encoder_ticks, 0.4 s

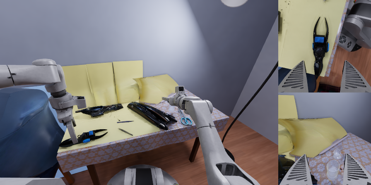R joints -68 0 1 -102 1 -54 1, 517 -222 126, 91 3 -42, 2 -100 -3, 119. L joints -11 76 103 -114 -17 66 -70, 202 377 94, 0 -1 -100, -87 -49 0, 119. Base. Camera -241 24 571, 89 0 -46, 0 -100 0
1279,2050,2054,888,2059,1439,2060,119,1919,2910,3224,752,1854,2800,1257,119,0,0,2048

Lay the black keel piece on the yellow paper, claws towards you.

1279,2050,2054,888,2059,1439,2060,119,1919,2910,3224,752,1854,2800,1256,119,19,-3,2039
